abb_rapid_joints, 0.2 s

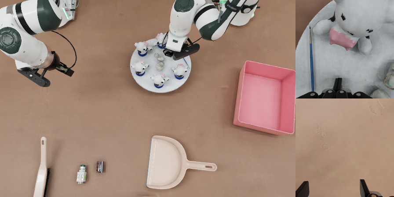R joints 34 1 -16 -125 7 112 48, 432 -356 219, -26 0 -97, -52 -85 14, 77. L joints -8 14 -43 -139 20 148 -91, 304 143 91, 1 0 -100, 42 -91 1, 1. Camera 871 32 1047, -34 -2 -94, 0 100 -2
T_ROB_R: MoveAbsJ [34.3,1.4,-15.7,-125.5,6.9,112.1,47.5], vmax, fine, tool0;
T_ROB_R: g_MoveTo 77.5;
T_ROB_L: MoveAbsJ [-7.8,13.9,-43.1,-139.2,19.7,147.7,-90.9], vmax, fine, tool0;
T_ROB_L: g_MoveTo 0.7;

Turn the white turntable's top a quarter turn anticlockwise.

T_ROB_R: g_MoveTo 78.1;
T_ROB_L: MoveAbsJ [-8.1,14.3,-42.6,-139.2,20.3,148.2,-91.2], vmax, fine, tool0;
T_ROB_L: g_MoveTo 0.0;
